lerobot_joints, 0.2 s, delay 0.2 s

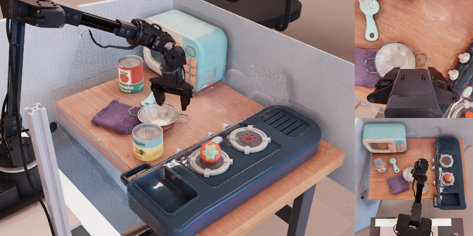R joints -10 14 14 8 52 -44, 345 -46 82, 18 9 -98, 48 -88 1, 48. Camera -195 -722 648, 52 63 -58, 77 -63 0
{"j1.pos": -10.2, "j2.pos": 14.1, "j3.pos": 13.6, "j4.pos": 8.1, "j5.pos": 52.2, "j6.pos": -44.3, "grip.pos": 93}

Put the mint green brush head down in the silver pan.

{"j1.pos": -1.1, "j2.pos": 14.3, "j3.pos": 14.8, "j4.pos": 9.3, "j5.pos": 46.1, "j6.pos": -37.0, "grip.pos": 91}
